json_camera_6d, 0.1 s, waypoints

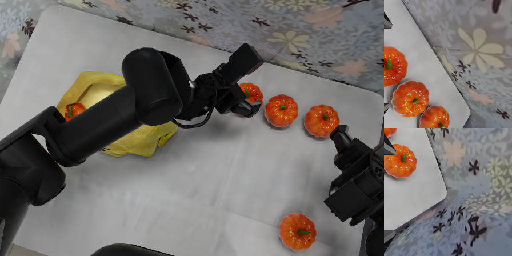R 365 36 691, 47 -32 82, 74 64 -17, 95. L 127 -94 777, 60 -17 79, 53 81 -23, 95. Camera 850, 0 -26 -97
{"right": {"position": [0.365, 0.036, 0.691], "rotation": [0.472, -0.693, -0.545, 0.744, 0.645, -0.175], "gripper": 0.095}, "left": {"position": [0.127, -0.094, 0.777], "rotation": [0.600, -0.557, -0.575, 0.535, 0.813, -0.230], "gripper": 0.095}}

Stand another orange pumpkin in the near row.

{"right": {"position": [0.365, 0.036, 0.690], "rotation": [0.472, -0.692, -0.546, 0.744, 0.645, -0.175], "gripper": 0.096}, "left": {"position": [0.061, -0.087, 0.774], "rotation": [0.590, -0.560, -0.582, 0.547, 0.807, -0.222], "gripper": 0.096}}
